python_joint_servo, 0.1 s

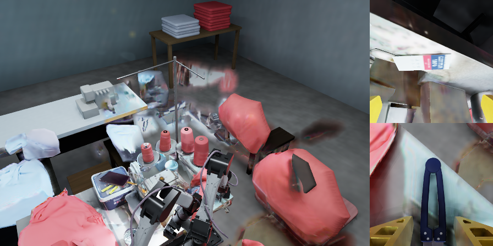R joints -57 128 47 23 -5 -8, 234 -500 18, 36 -39 -85, -74 -67 -1, 36. L joints -70 132 78 -45 -25 74, 189 -141 61, 36 27 -89, -56 83 2, 94. Camera -460 208 1226, 67 -44 -59, -55 -83 0
right.servo_j([-0.991, 2.238, 0.818, 0.397, -0.080, -0.138])
right.gripper.move(0.036)
left.servo_j([-1.230, 2.305, 1.363, -0.779, -0.436, 1.288])
left.gripper.move(0.094)

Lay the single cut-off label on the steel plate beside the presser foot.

right.servo_j([-1.001, 2.081, 0.794, 0.267, -0.080, -0.148])
